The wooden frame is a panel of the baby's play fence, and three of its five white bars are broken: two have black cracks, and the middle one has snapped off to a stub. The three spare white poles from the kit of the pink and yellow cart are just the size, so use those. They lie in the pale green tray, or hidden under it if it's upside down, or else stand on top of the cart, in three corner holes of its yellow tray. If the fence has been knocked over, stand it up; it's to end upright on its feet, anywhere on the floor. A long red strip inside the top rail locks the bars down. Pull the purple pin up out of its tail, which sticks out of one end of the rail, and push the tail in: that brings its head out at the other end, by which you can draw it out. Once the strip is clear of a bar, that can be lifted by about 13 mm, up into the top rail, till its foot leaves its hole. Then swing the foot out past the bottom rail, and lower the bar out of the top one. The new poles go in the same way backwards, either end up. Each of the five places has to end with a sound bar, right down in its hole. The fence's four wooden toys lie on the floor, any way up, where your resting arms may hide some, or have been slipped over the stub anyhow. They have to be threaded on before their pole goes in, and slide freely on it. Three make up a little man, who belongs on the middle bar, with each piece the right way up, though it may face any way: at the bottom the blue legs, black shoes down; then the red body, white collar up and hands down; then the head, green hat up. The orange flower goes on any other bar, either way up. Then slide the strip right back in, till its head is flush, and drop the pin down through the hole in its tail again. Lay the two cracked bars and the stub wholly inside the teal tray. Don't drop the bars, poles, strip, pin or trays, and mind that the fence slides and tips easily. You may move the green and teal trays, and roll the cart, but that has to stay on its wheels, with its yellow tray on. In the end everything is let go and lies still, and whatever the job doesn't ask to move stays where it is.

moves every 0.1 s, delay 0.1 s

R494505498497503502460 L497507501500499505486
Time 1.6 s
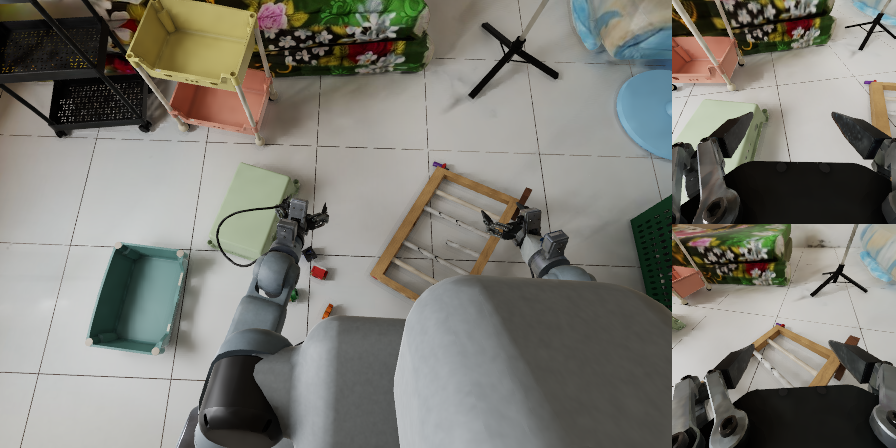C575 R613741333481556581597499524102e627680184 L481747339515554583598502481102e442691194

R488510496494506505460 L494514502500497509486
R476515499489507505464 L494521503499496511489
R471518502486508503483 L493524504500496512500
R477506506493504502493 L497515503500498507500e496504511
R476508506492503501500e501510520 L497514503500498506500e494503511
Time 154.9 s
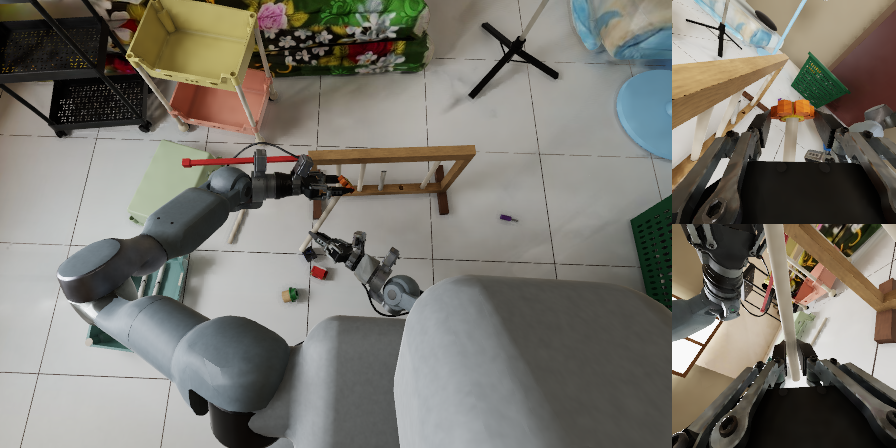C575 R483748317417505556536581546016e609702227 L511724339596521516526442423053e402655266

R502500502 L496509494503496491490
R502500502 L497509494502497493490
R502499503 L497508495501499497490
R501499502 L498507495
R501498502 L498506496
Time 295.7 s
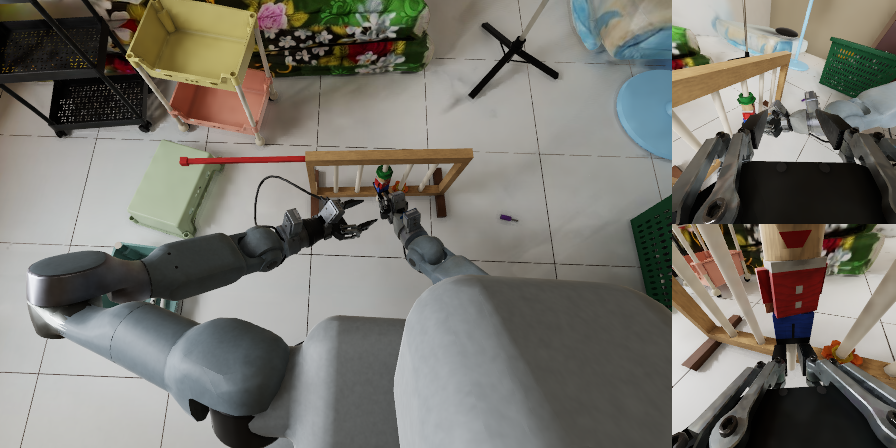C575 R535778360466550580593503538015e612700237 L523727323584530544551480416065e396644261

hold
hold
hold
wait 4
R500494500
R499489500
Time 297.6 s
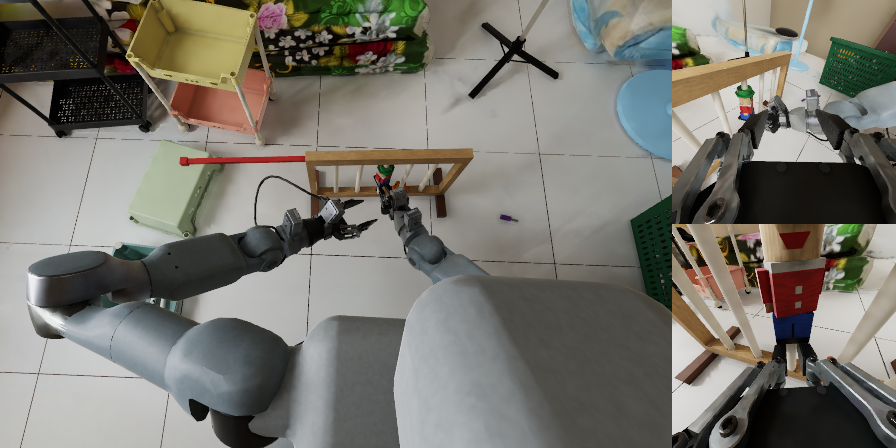C575 R535774364466542584593500538015e611700238 L523727323584530544551480416065e396644261

R498503504
R499504503502500500490
R499504501501500499490
R500505498498500499490
R500504496
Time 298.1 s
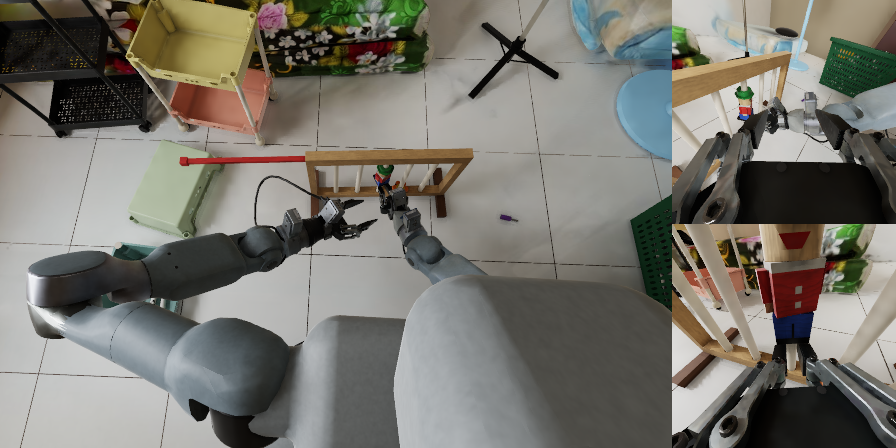C575 R535774365466540585593500537015e610701238 L523727323584530544551480416065e396644261

R501504495498500499490
R500505497
R499506500501500500490
R499505500
R500505499
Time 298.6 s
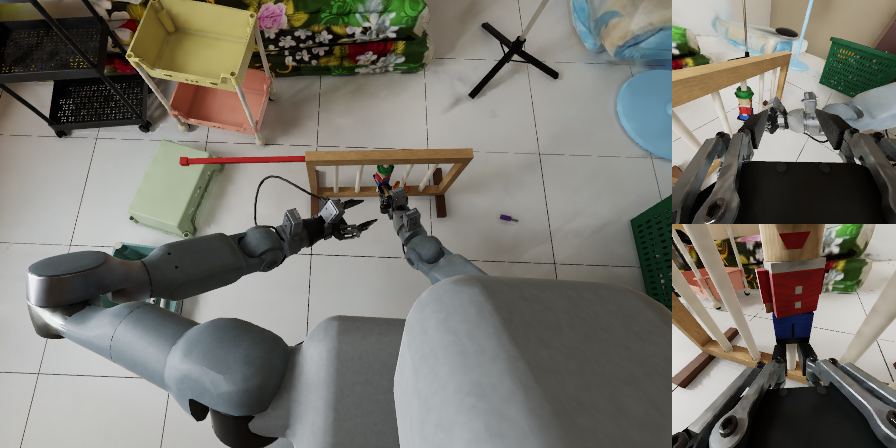C575 R535775365466540585593500537015e610701239 L523727323584530544551480416065e396644261

R500504499
R500504499
R500504499
R500503499
R500503499
R500503499
R500503499
R500503499
R500503499
R500502499
R500502499
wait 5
R500501499499500500514 L492503502503498504470
R500501499499500500507 L485506505506496508470
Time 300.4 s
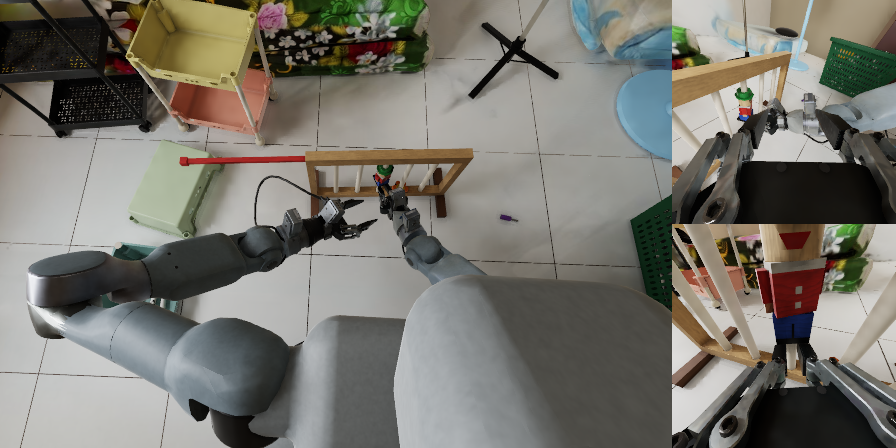C575 R535776365466541585593500537016e609701239 L523727324584531545552482416062e396644261

R499499500500500500505 L476509505508495511478
R500497501 L472510505510495513494
R500497501 L468510506511494514500
R499497501 L469509505511494514500
R499504501 L467509505510495514500
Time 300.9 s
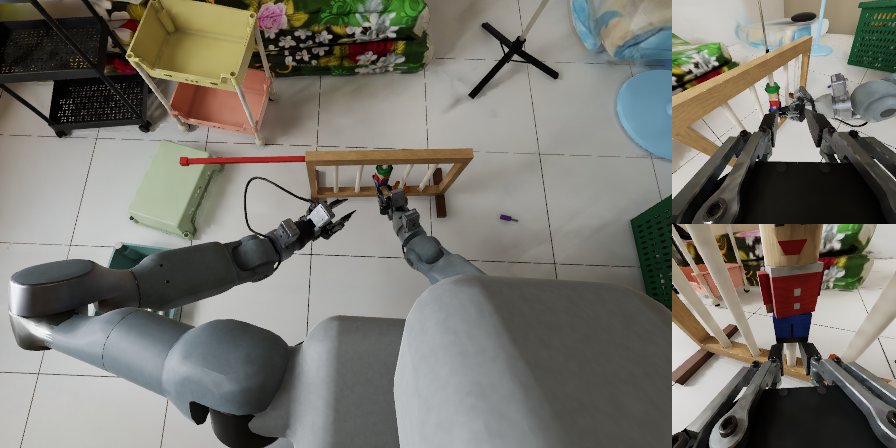C575 R535777365466542585593500537022e609701239 L509731329571538559561509421036e393640257

R499511501 L466509506510495514500
R499509501 L477506504506496508500
R500508503 L479505502506497508500
R499509504 L470505506509496511500
R499508503 L474506504506496509500e497498490
